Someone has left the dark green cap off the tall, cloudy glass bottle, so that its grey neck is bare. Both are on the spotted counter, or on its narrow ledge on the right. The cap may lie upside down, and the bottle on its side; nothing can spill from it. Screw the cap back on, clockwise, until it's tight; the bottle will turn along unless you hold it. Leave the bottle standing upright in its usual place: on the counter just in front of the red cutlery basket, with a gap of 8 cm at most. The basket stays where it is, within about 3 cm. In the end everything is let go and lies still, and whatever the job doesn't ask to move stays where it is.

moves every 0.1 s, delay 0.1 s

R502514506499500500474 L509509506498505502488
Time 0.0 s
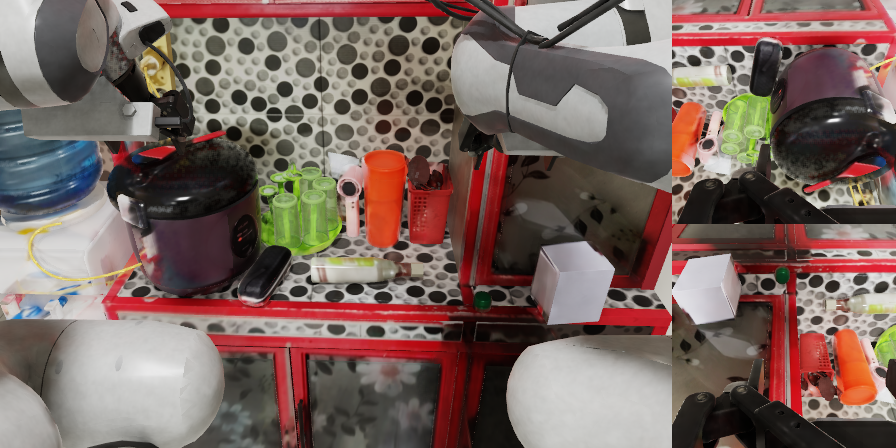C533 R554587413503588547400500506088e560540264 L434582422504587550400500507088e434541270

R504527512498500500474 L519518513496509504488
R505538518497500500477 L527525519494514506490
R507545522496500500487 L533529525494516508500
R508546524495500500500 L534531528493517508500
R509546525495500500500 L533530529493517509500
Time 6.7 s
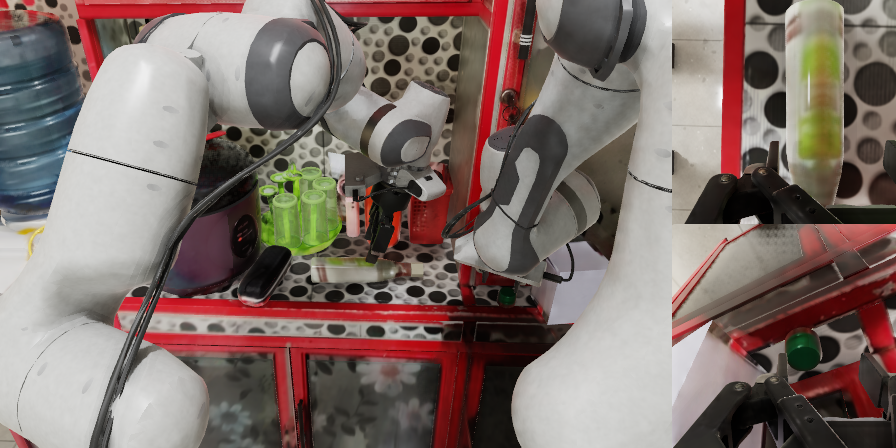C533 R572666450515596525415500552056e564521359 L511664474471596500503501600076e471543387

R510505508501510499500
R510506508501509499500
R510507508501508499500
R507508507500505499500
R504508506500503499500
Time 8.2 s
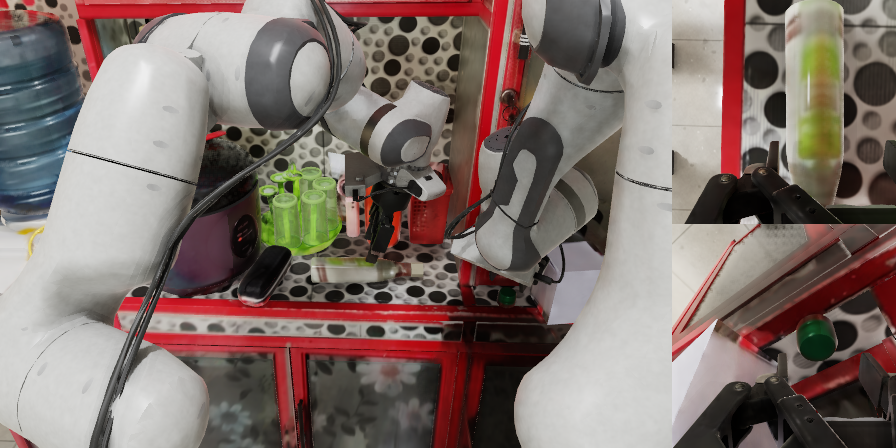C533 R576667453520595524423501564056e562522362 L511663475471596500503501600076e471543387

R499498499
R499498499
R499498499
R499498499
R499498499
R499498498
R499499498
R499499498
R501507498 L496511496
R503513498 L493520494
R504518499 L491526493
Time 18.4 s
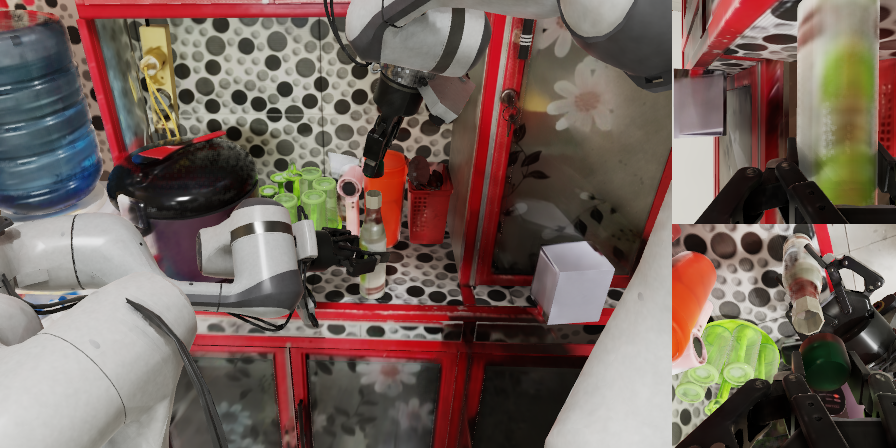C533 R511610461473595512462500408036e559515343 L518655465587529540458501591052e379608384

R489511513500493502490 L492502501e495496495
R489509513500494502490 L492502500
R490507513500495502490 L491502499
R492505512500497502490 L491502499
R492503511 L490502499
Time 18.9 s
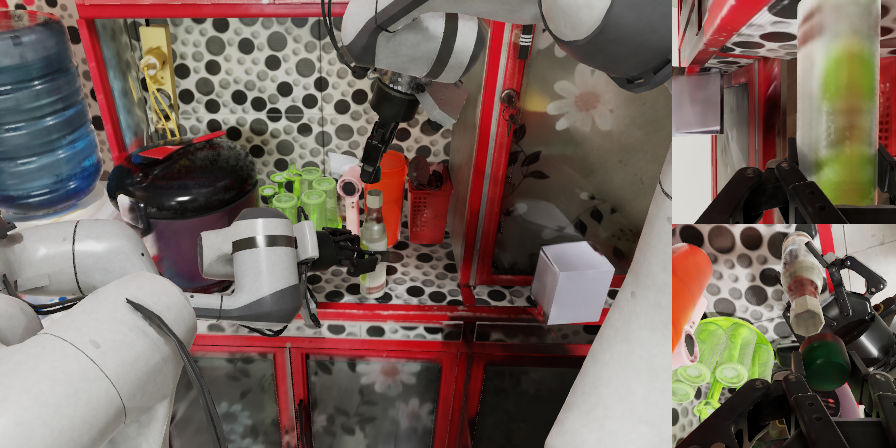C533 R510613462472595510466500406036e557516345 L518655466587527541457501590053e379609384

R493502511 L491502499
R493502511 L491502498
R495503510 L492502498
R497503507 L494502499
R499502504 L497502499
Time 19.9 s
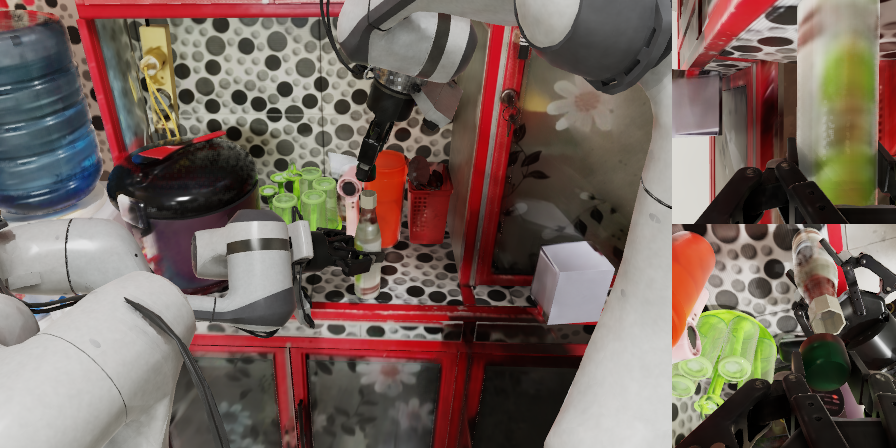C533 R508614466470595510468500405036e555517348 L515655466586529542456500590053e377607383

R500499497 L502502501
R500499497 L502502501
R500499497 L501502501
R500499497 L501502501
R500499497 L502502501
R501507494 L501502501
R503516491 L501502501
R503523491 L501502501
R502525494 L501502501
R501519498 L501502501
R501518502 L501502501
R500517504 L501502501
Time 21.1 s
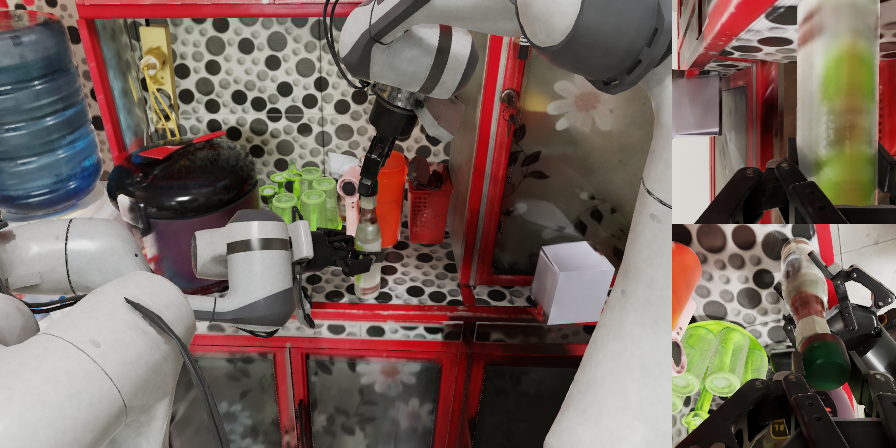C533 R509620462470595508468498405036e555517348 L515655466586529542456500590053e377607383

R500518504 L501502501
R500518503 L501502501
R500520501 L501502501
R499521500 L501502501
R499521500 L501502501
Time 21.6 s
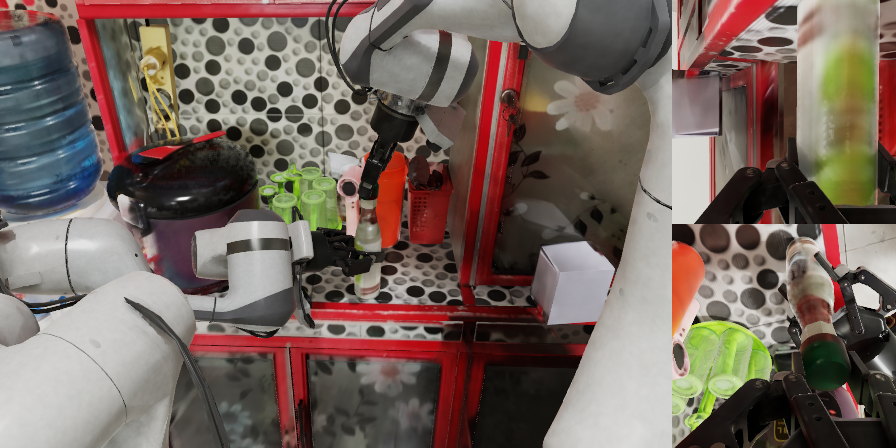C533 R509622463469595509468499405036e554517349 L515655466586529542456500590053e377607383

R499520500 L501502501
R499516500 L501502501
R499513501 L501502501
R499510500 L501502501
R499509500 L501502501
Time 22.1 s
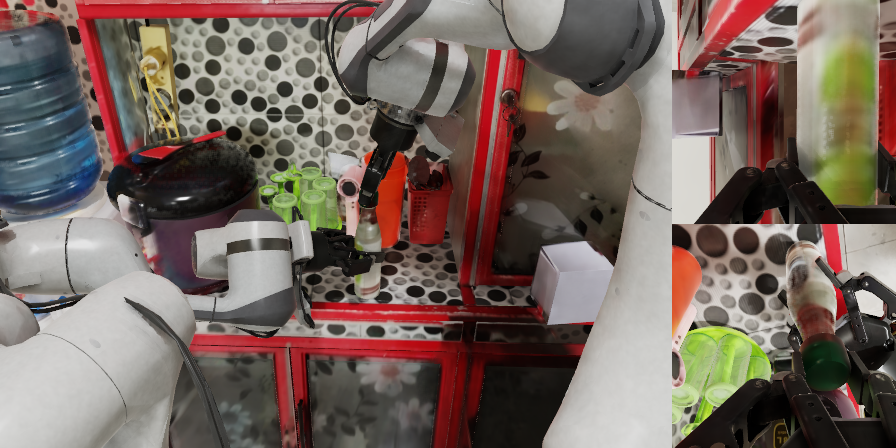C533 R509626463470595509468499405036e553518350 L515655466586529542456500590053e377607383

R499508500 L501502501
R499508500 L501502501
R499507500 L501502501
R499506500 L501502501
R499506500 L501502501
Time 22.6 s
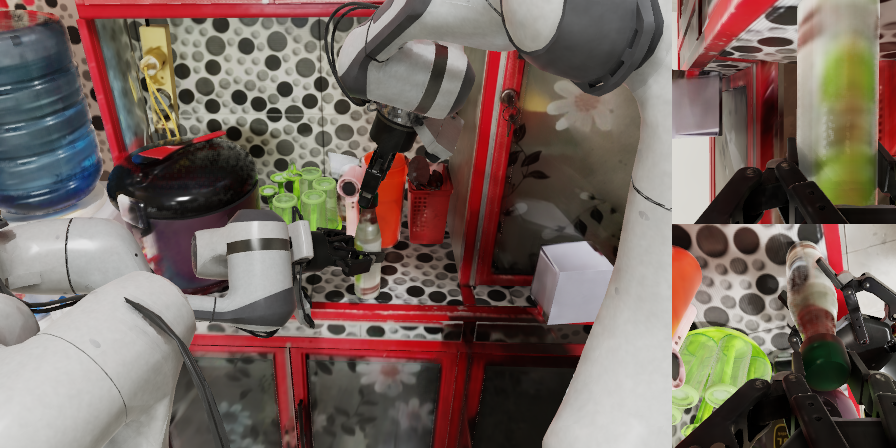C533 R509626463470595510468499405036e553518350 L515655466586529542456500590053e377607383

R499506500 L502502501
R499506500 L502502501
R500506500 L502502501
R500506500 L502502501
R500506500 L502502501
R500506500 L502502501
R500506500 L502502501
R500506500 L502502501
R500508500500507499490 L502502501
R500509501500515499490 L502502501
R500509501500523499490 L502502501
R500509501500527498490 L502502501
R501508500500528497490 L502502500
R501507500500528497490 L502502500
R501507500500528497490 L502502500
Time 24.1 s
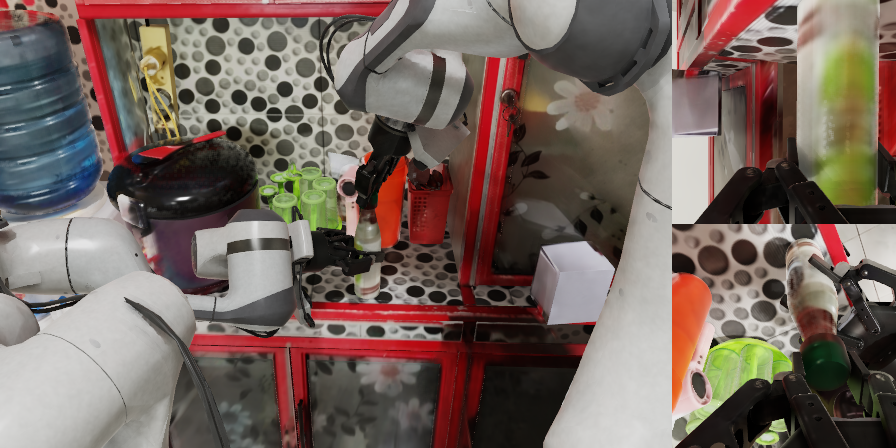C533 R509627464472595517445499417036e554517349 L515655466586529542456501590053e377607383

R501507499500529498490 L502502500
R501507499499529498490 L502502500
R501507499499529498490 L502502500
R501507499499529498490 L502502500
R501507499500529498490 L502502500
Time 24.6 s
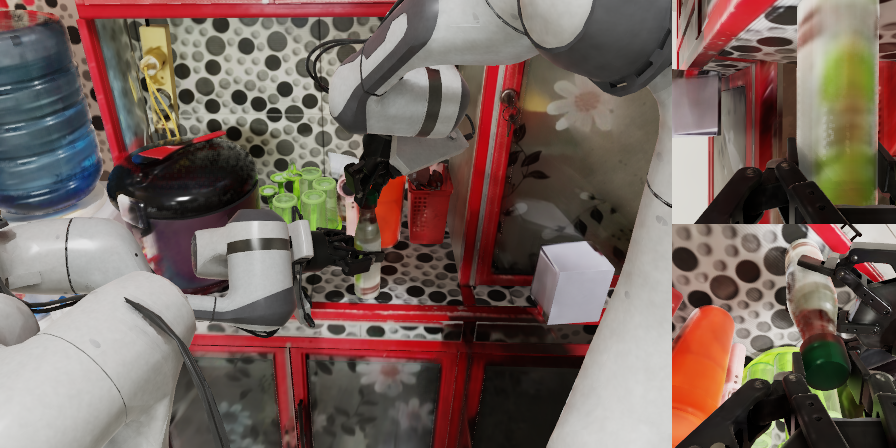C533 R509627464480595525420499440036e554517347 L515655466586529542456501590053e377607383

R501507499500529498490 L502502500
R501507498500530498490 L502502500
R502507498499530499490 L502502500
R502507498499530499490 L502502500
R502507498499529499490 L502502500
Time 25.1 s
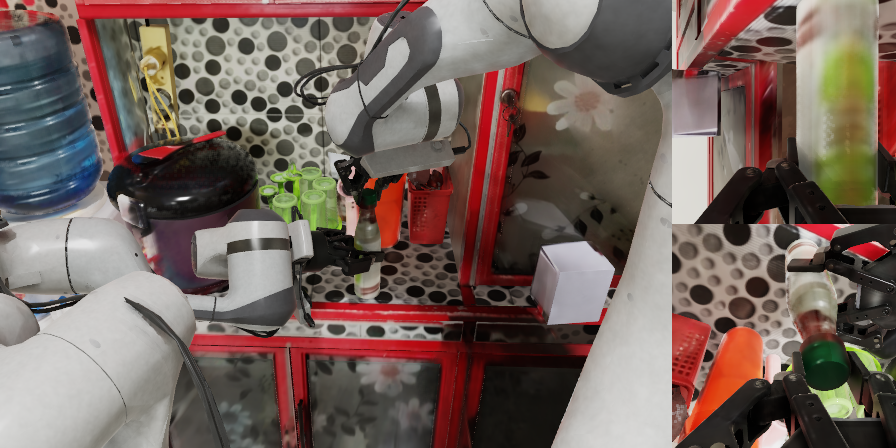C533 R509627464489595530405499470036e554516346 L515655466586529542455501590052e377607383

R502507498499529498490 L502502500
R502507498499530498490 L502502500
R502507497498530498490 L502502500
R501507498498531498490 L502502500
R501507498498531498490 L502502500
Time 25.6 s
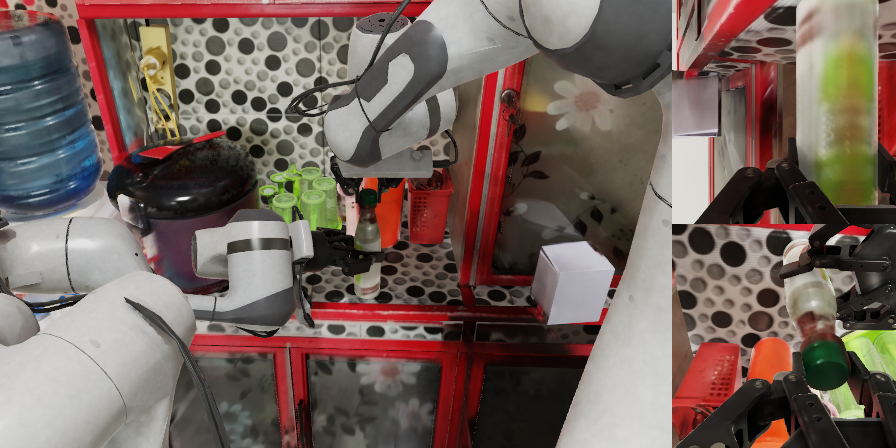C533 R510627464498595532400497502036e554516346 L515655466586529542456500590052e377606383

R500507499498532497490 L502501501
R500507499498533497490 L502501501
R500507499498533497490 L502501501
R500506499499533497490 L502502501
R501506500499533497490 L502501501
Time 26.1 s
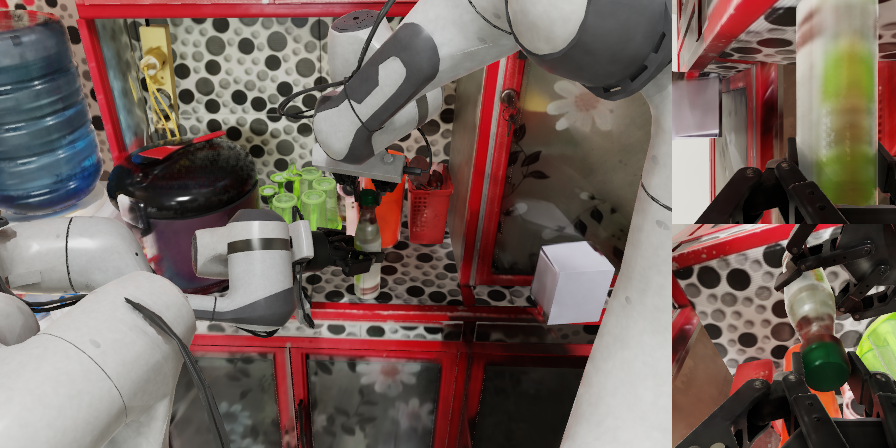C533 R510627464508595529406497534036e552517347 L515655466586530542456500590053e377606383

R501506501500533497490 L502501501
R501506502500525496490 L502501501
R502506503500517496490 L502501501
R502506503500511496490 L502501501
R502506503501509496490 L502501501
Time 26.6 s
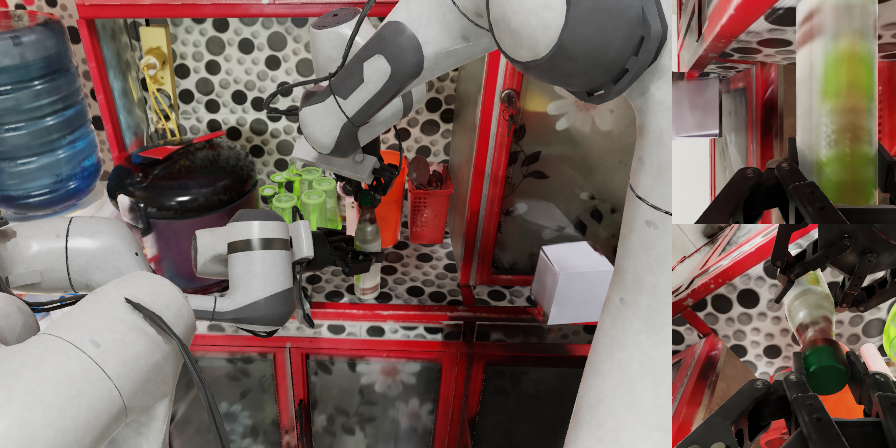C533 R510627463514596525418498557035e549518348 L515655466586530542456500590052e377606383

R502506503501507496490 L502501501
R502506503501507496490 L502501501
R502506503501506496490 L502501501
R502506503501506496490 L502501501
R502506503500506496490 L502501501
R502506503500506496490 L502501501
R502506503500506496490 L502501501
R502505503501506496490 L502501501
R502505503501506496490 L502501501
R502504503501506496524 L502501501
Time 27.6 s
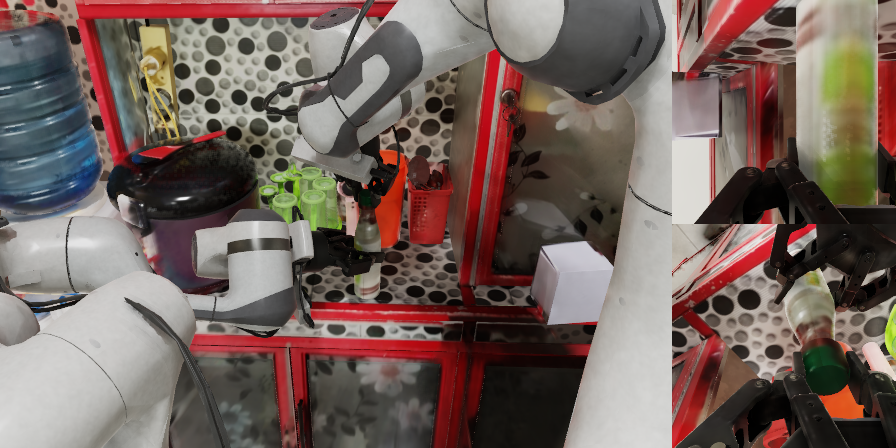C533 R510627463515596525418498558035e549518349 L515655466586530542456500590052e377606383

R502502503501506496524 L502501501
R500488499501506496524 L502501501
R498472496501505496517 L502501501
R497456494501505497508
R507450486502504497500
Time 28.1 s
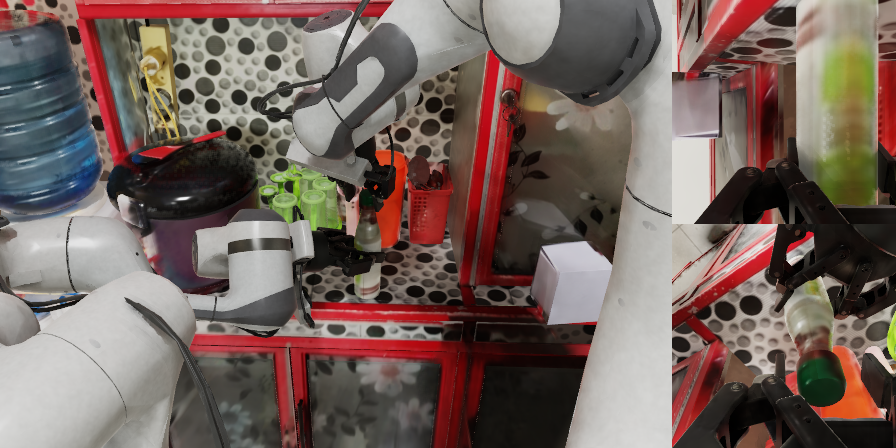C533 R508627461516596524419499559059e549518348 L516655466586530542456500590052e377606383

R518451477502504498500
R526457472502504498500
R534466466502504498500 L501494501
R538474462502504498500 L501488501
R541480460502503498500 L501481501
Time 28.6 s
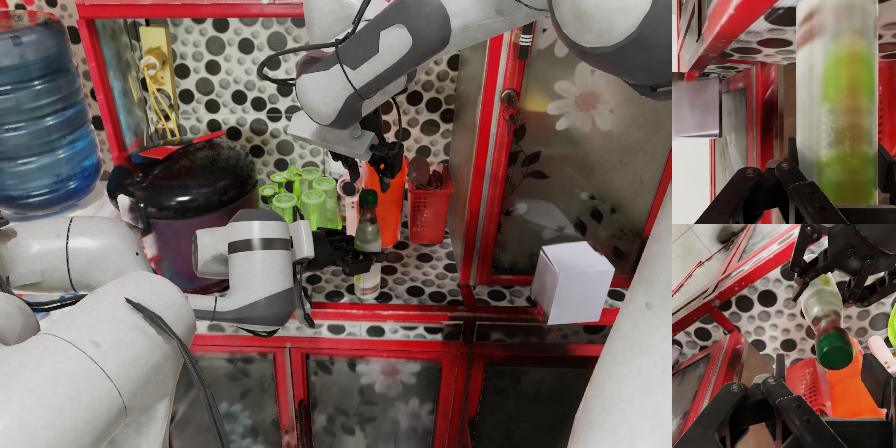C533 R512615455517596523420500560059e557515340 L516655466586530542456500590052e378606383

R542482459502503498500 L505474503
R544482459502503499500 L508468506
R544482460503504499500 L512461508
R544481460503504499500 L518464513e511473516
R544481459503504499500 L523469517e517477521
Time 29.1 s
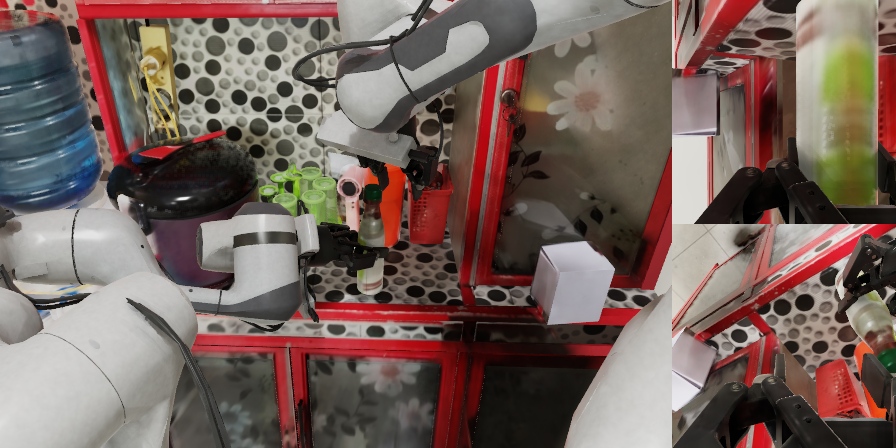C533 R524611441518596523420501560059e572513328 L518652467585531543455500589052e380604386

R543482460503503499500 L527476520
R543482460503503499500 L529481521
R544482460503503499500 L529482523
R543483461503503499500 L528481524
R543483462503503499500 L528479525502499497490
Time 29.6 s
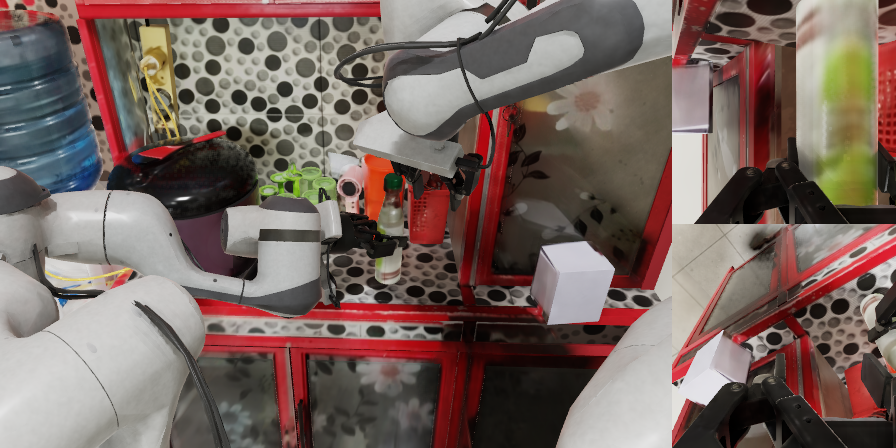C533 R536608427518596522420501561059e585516314 L528651472585532542456500590052e388601394

R544483462503502499500 L528478526502499497490
R543483463503501499500 L528477525501499496490e525491518
R534486473503501499500 L532477528501499496490e529491519
R524489484503501499500 L533480529501500496490
R516491493503501498500 L525484523
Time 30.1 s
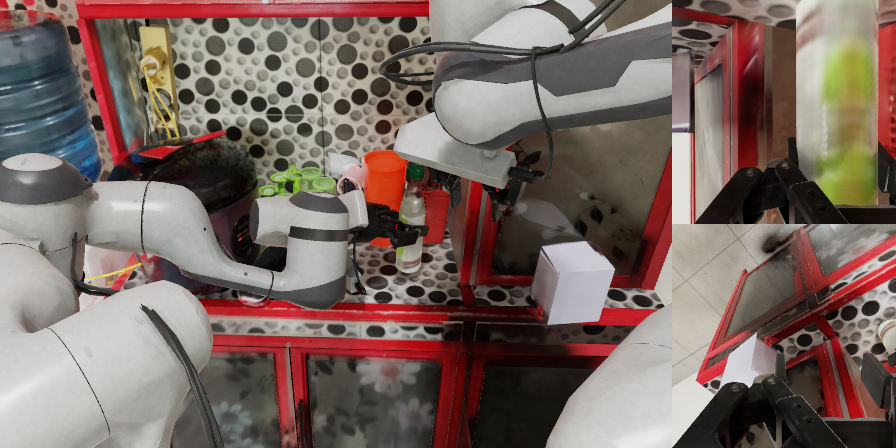C533 R546605415517596522421500562059e596523299 L539649480585531543455500589052e399601402

R512493498502501497500 L520491520
R511494501502501497500 L514496517
R512494502502501497500 L511499515
R510494502 L508497511500501497490
R507494501 L506497508500501496490
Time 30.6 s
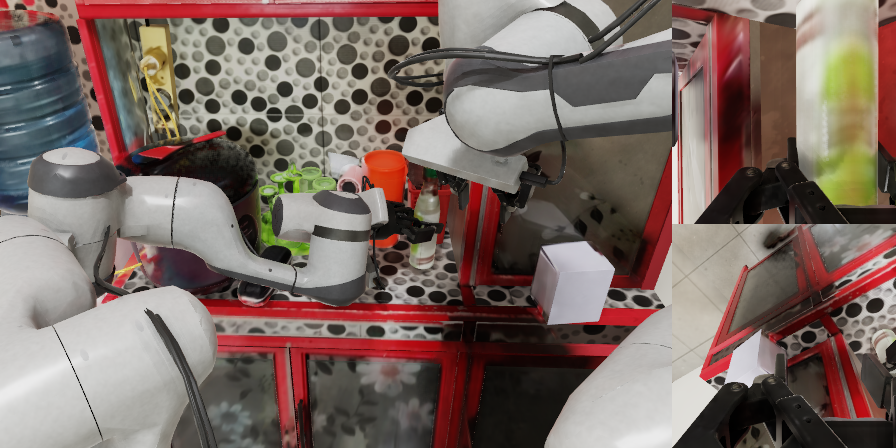C533 R549604414519595524421500561059e598526296 L546652485584532544455498589052e407601406

R503496500 L504496505500501495490
R501498501 L502495504500501495490
L501495503500501494490e495509497
L501496503500501494490
L501497502499502495490
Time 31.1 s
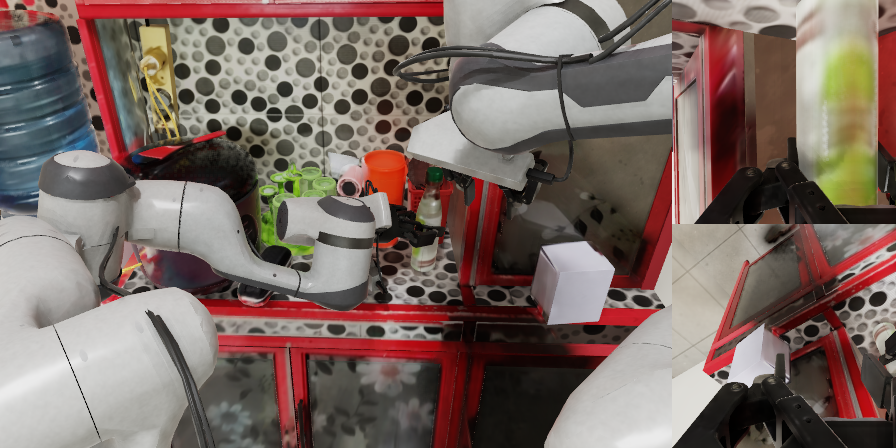C533 R550602414519595525421500562059e599527294 L547655487584532544454497589052e409603407

L500500500498502496490
L500502500498502497490
R498501501 L500502499498502497490
R498501501 L500502499499502497490
R498501501 L500502499499502497490
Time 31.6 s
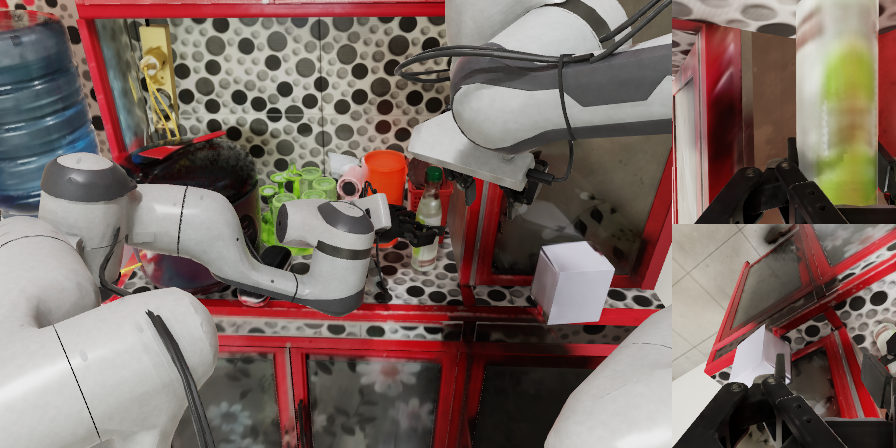C533 R550603414519595525422500562059e599527294 L547655487584531545454498589052e409603407

R498501501 L500502499499502497490
R498500501 L500502499498502497490
R498500501 L500502499498502497490
L500502499498502497490
L499502499499501498490
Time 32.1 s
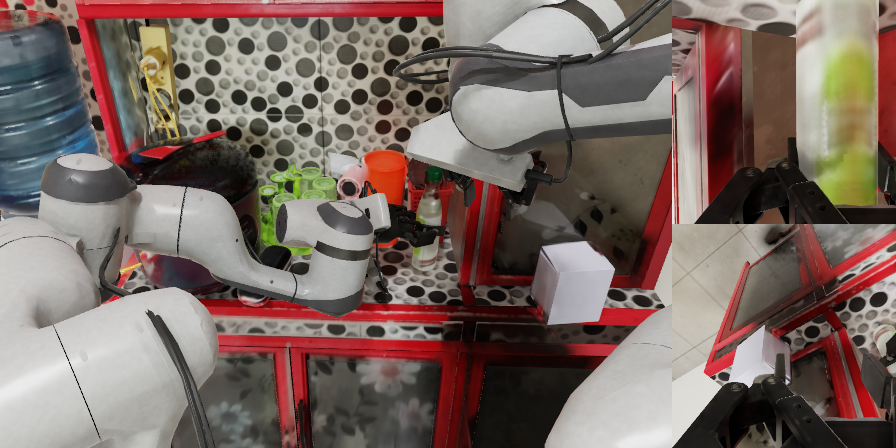C533 R550603414519595525422500562059e599527295 L547655487585530544455498589052e409604407

L500502498
L500502498
L500502498
L500502498
L500502498
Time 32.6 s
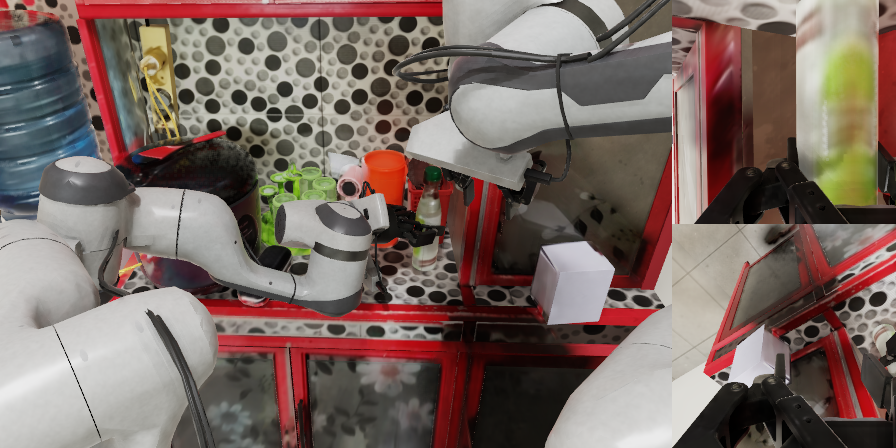C533 R550603414519595525422500562059e599526295 L547655487585530543455499589052e409605406

L500502498
L500502498
L500502498499501499522
L500502498499501499522
L500502498499501499522
L500499499499500499516
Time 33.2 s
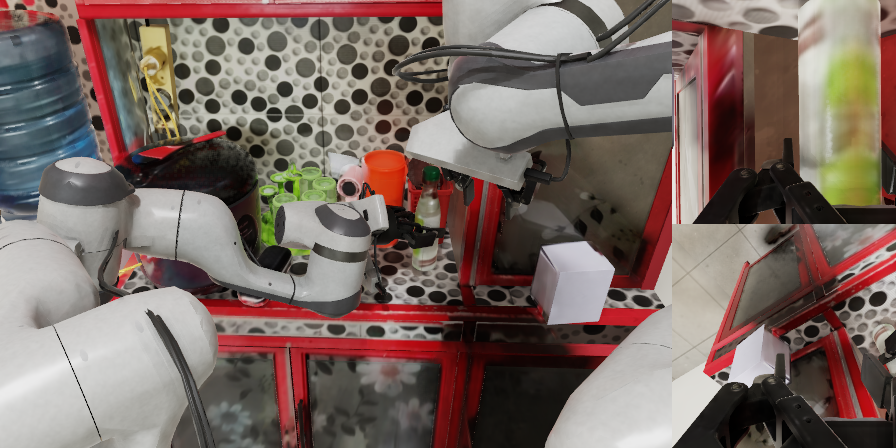C533 R550603414519595525422500562059e599526295 L547656487585530543456500590062e408605406

L500492502501500499507
L499490503
L499489503
L499491502
L500494500
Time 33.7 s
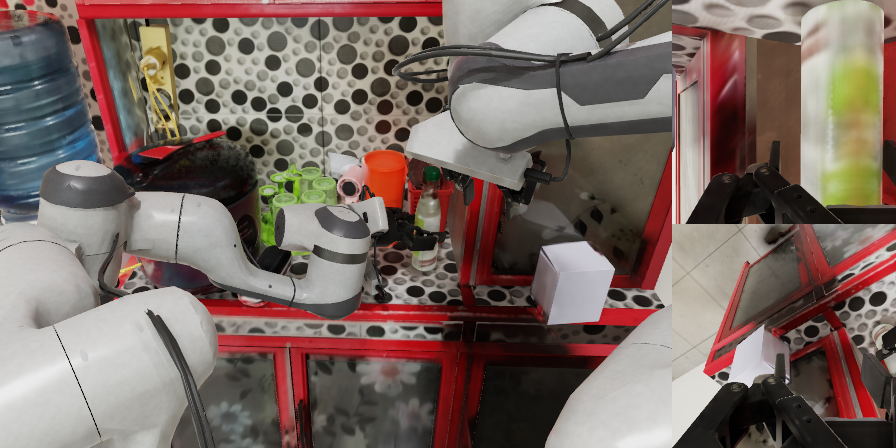C533 R550603414519595525422500562059e599526295 L547656487586529543455500589074e408606406

L500498499
hold
hold
L487496492
L474491485
L463487479
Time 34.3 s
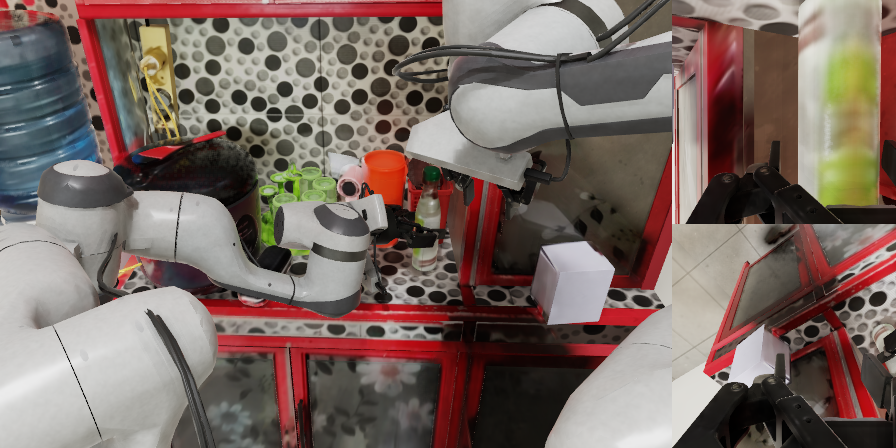C533 R550603414519595525422500562059e599526295 L546655487586529543455501589074e406605405

L455476469
L453467460
L457457452
L461453448
L473467460498500503500
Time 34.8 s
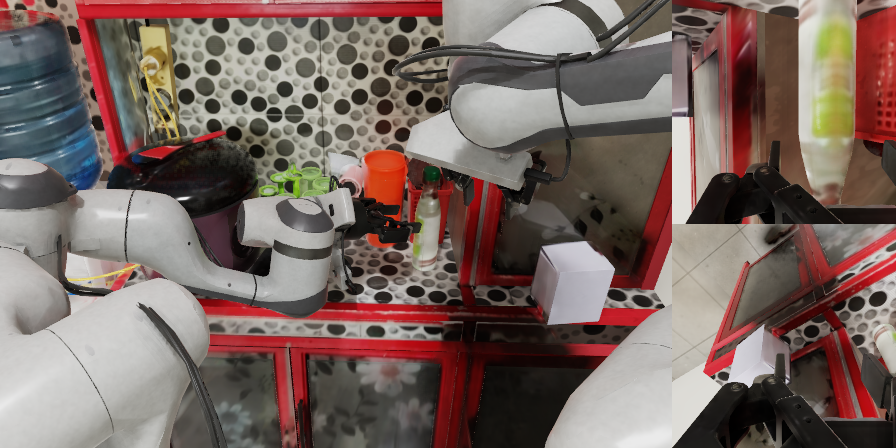C533 R550603414519595525422500562059e599526295 L532644478587526543456499590074e392600397

L484484473497499504500
L492498486496498504500
L498503495496497503500
L499503499496497502500
L499503501497496502500
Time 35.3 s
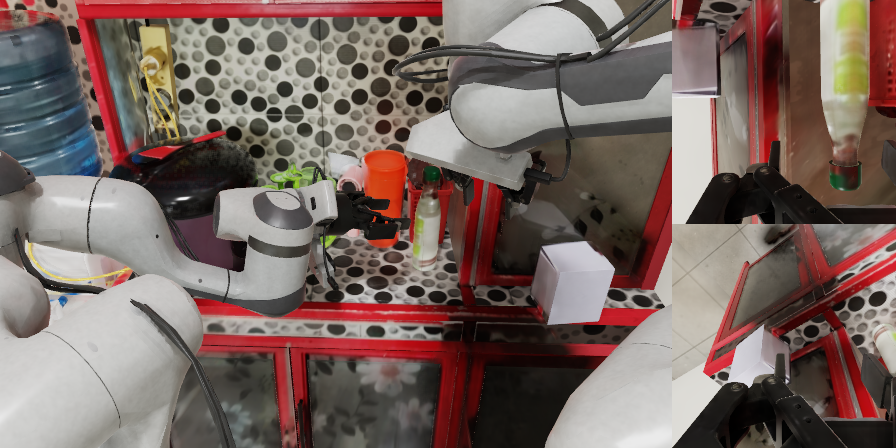C533 R550603414519595525422500562059e599526295 L527637469587527541458499591074e384592392

L499502501498497502500
Le505487504
Le503489502
hold
L498503500
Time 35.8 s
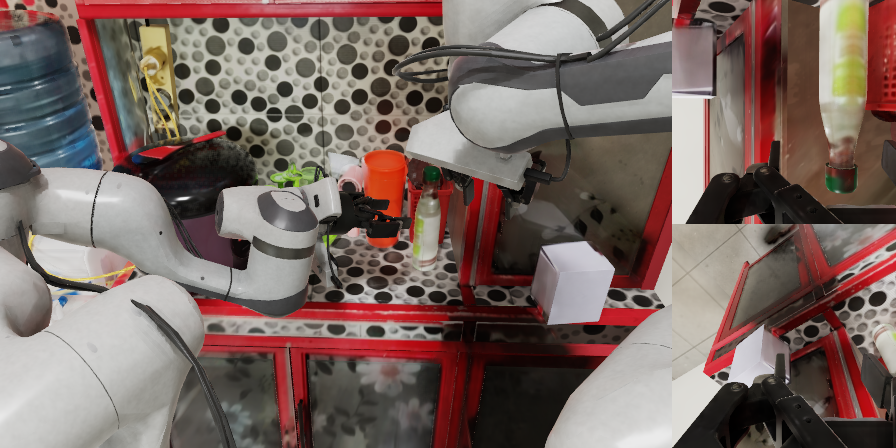C533 R550603414519595525422500562059e599526295 L527637470586529543455501589074e386590393

L498503500
L500503499
hold
hold
hold
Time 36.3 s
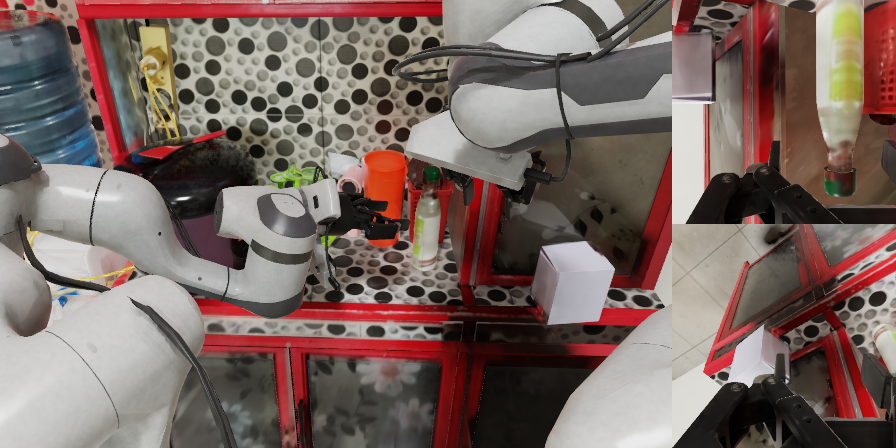C533 R550603414519595525422500562059e599526295 L526638470585530543455499589074e386588393

L501498500
L501498501
hold
hold
hold
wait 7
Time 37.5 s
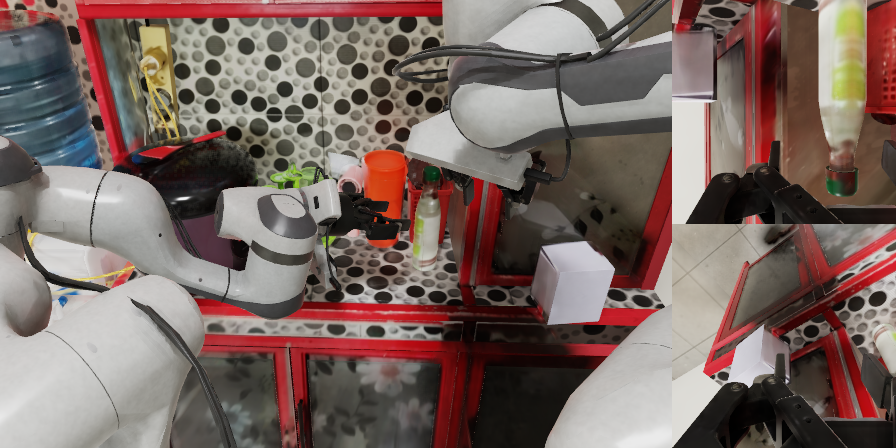C533 R550603414519595525422500562059e599526295 L527638469586529543455500589074e386589393

done
